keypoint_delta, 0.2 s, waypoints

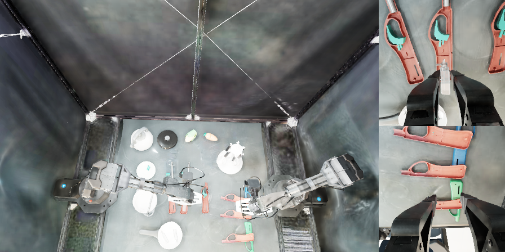R 297 1132 110, 0 100 0, 100 0 -1, 31. L 13 1203 158, 0 100 -1, 100 0 -8, 12. Camera 1264, 3 91 42, 100 -3 0

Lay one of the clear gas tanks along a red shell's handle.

R500500500496500500505500500 L499507500488501502512501500
